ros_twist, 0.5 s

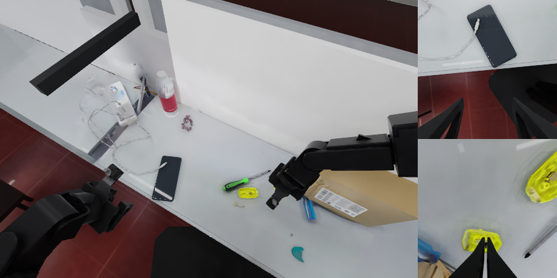R 377 -220 30, -2 -1 -100, 71 71 -2, 3. L 321 255 145, 35 -24 -90, -57 -82 -1, 61. Base. Camera 217 26 655, 49 -1 -87, -1 -100 1

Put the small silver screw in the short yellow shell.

right_twist: {linear: {x: 0.012, y: 0.009, z: -0.006}, angular: {x: 0.01, y: -0.01, z: 0.01}}
right_gripper: {position: 0.000}
left_twist: {linear: {x: 0.000, y: 0.000, z: 0.000}, angular: {x: 0.00, y: 0.00, z: 0.00}}
left_gripper: {position: 0.060}
cmd_vel: {linear: {x: 0.000, y: 0.000}, angular: {z: 0.000}}
